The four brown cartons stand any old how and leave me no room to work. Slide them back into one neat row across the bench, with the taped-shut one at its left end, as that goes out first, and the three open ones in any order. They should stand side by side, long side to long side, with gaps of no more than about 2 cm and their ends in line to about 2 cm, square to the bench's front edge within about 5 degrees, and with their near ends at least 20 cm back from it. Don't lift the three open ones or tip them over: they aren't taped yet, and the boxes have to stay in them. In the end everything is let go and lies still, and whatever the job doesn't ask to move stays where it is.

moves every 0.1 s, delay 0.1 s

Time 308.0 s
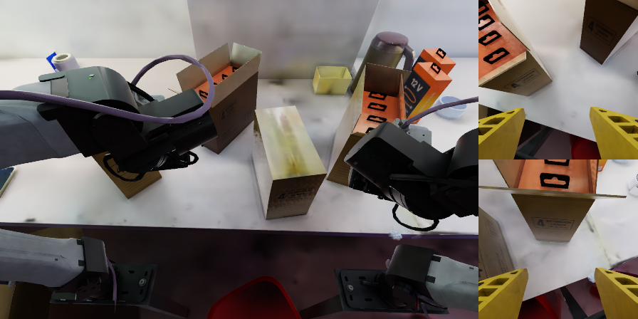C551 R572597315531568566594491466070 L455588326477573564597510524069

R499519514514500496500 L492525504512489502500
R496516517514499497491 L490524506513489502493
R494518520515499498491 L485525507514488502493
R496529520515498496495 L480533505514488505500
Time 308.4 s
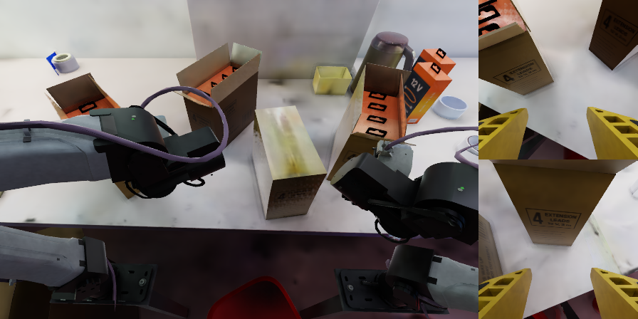C551 R572608317533561572594489466062 L453599326469568567593508536062

R496519517513498497500 L484524505511491505500
R497515522514500499500 L482521507512490504500
R498515526516502500500 L478521509514489504500
R501525527516503500500 L471529508514488507500
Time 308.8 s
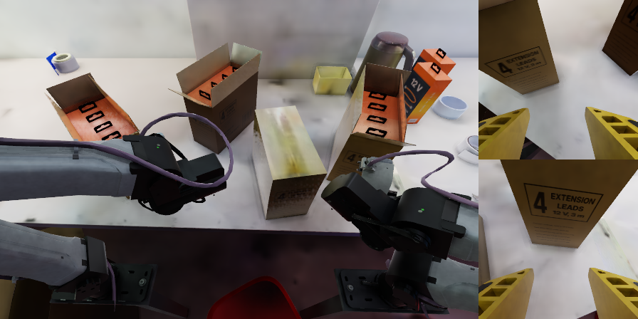C551 R572619320533555577594488468059 L449609327461562568589507545060

R498514522513501500500 L476520506511491506500
R498503524514502503500 L478517508511491505500
R499495525514503505500 L479514510511490503500
R504498523512504504500 L474518510510489505500
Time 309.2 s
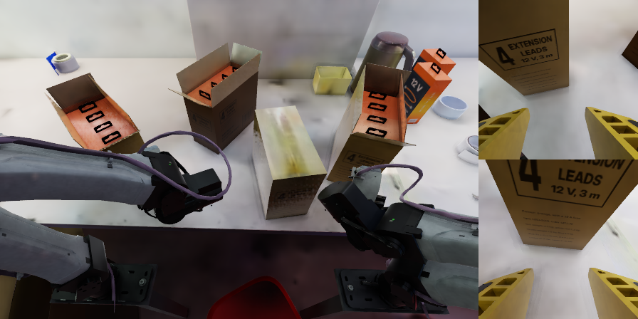C551 R574629325537550578593487465059 L443618328452555568583505555060

R504500519509502502500 L476517507508491506500
R499497515508500502500 L483509506507495505500
R495493512507499503500 L486506506506496505500
R493492510507499504500 L486504505506496505500
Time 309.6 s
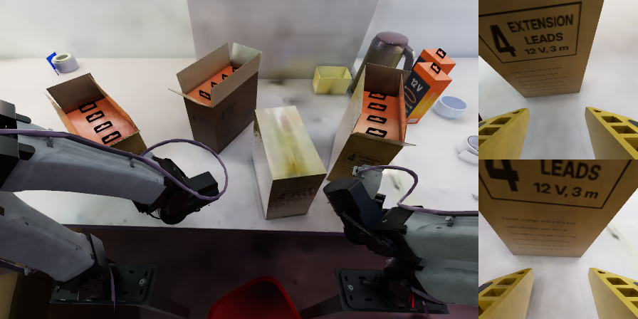C551 R577632328540547579591488461059 L438625330445551566578503563060

R495494506505499503500 L485505504504495506500
R497496504503499502500 L485504503503496506500
R498496503 L486503502503496506500
R499497502 L486502502503497506500
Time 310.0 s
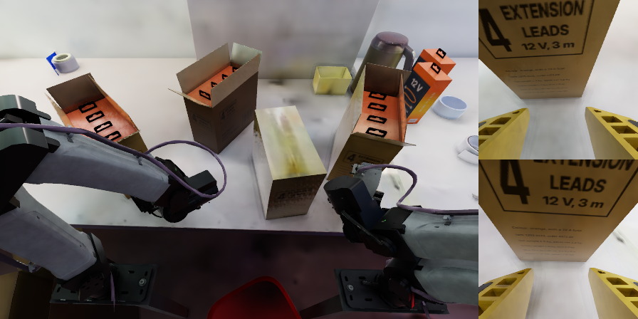C551 R576631330539545580592490461059 L436628332442550564574500567060

R499497502 L486503501502497507500
R499498501 L486502500502497507500
R500498501 L488500499501498507500
L489498498501499507500
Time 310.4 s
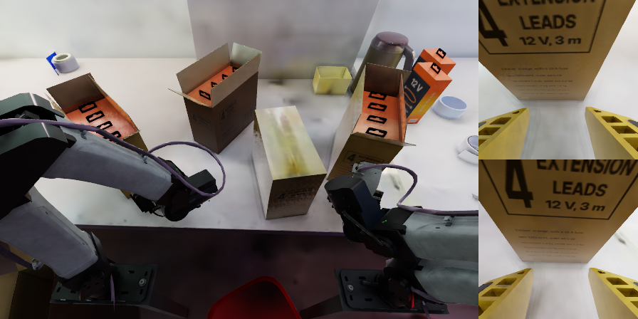C551 R576630330538544581592492462059 L434630333440549563572499569060

L490496498501500507500
L489496498500500507500
L489496497500500507500
L489496497499500507500
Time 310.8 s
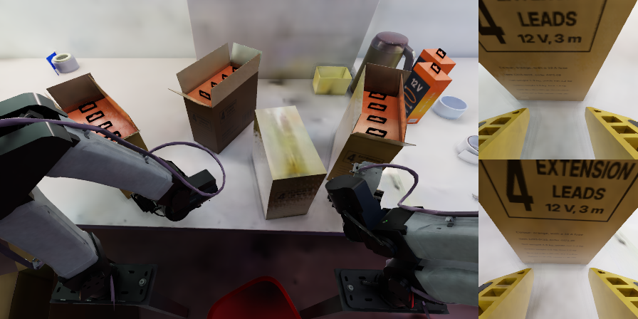C551 R576630330538544582592492462059 L434630333440548564572497570060

L491496497499500507500
L494497498499500505500
L495498498499500504500
L497499498
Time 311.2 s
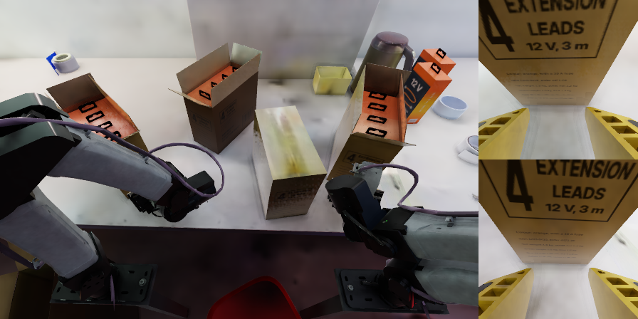C551 R576630330538544582592492462059 L432629333438545564572500570060

L498500498
hold
hold
hold
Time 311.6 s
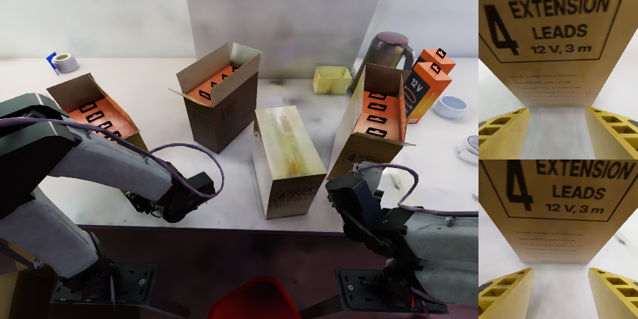C551 R576630330538544582592492462059 L432629333437544563572502570060

hold
R503502506499499499500 L493502505500503499500
R506503513499499498500 L485503510500505500500
R506502517 L483498514502504500500
R501499518501496500500 L492490522506504500500
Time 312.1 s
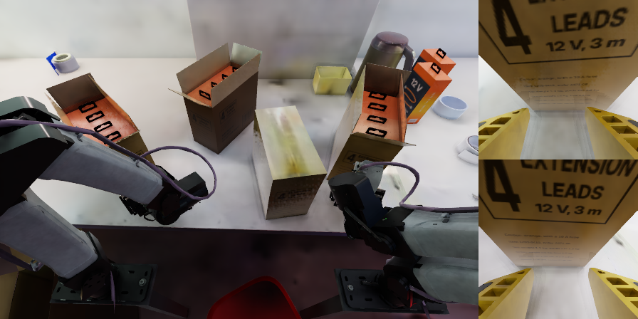C551 R579631332540545579591489460059 L426631331436545562571506570060

R497491519504496501500 L494489529506507499500
R495486518506497500500 L486491531506508498500
R496488519504497495500 L477490535506511497500
R498489523501496491500 L477488540506514496500
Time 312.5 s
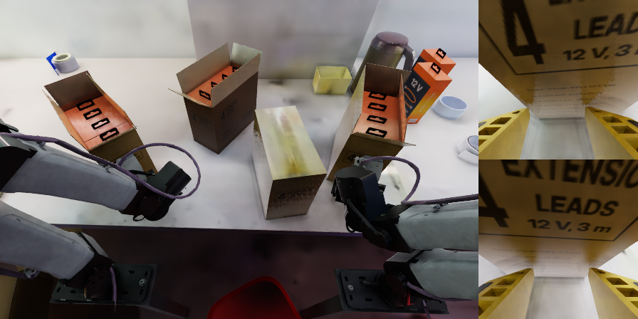C551 R580631335540545580591487462059 L418631335437545563573507568060

R499488522502497492500 L490487538506515496500
R499483528503496492500 L493481545509519497500
R499481532504494490500 L492478550511521496500
R497480532505495492500 L493477546513519496500
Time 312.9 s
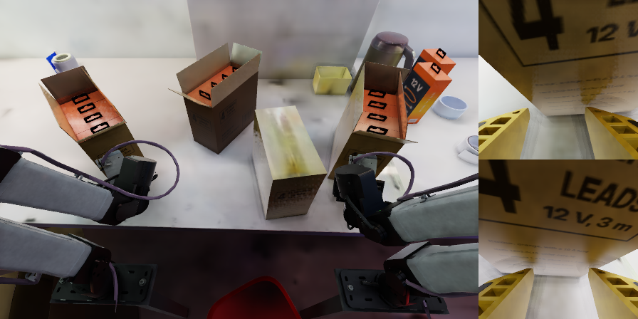C551 R582633337543546578590474465059 L408633340442549565578510562060

R498478536506493491505 L491474549514520498500
R499475541506491490505 L490471552515523499500
R497475539507491492500 L491470548516520499500
R499472545508489491500 L488466551517520500500
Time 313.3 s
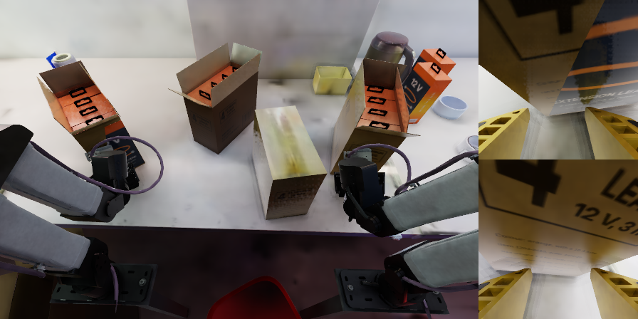C551 R586633342545545577587461471064 L401635346451553569584508553060

R501471550508487489500 L488464556517521501500
R504470558509485489506 L486464557517520501500
R504468562510483491506 L489464555517519502500
R500468558511483494500 L495465548516517503500
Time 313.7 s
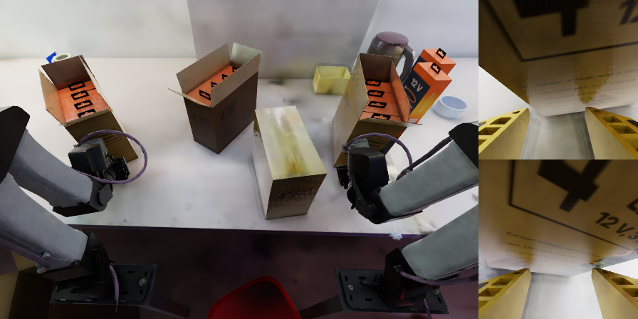C551 R591632350545543578584449480068 L393635354459553575589505545060

R498469553511484496500 L497466544515515503500
R494471546512486498500 L500467537515512503500
R492473542511487500500 L502468531514510503500
R490475534511489501500 L507476515511508503500
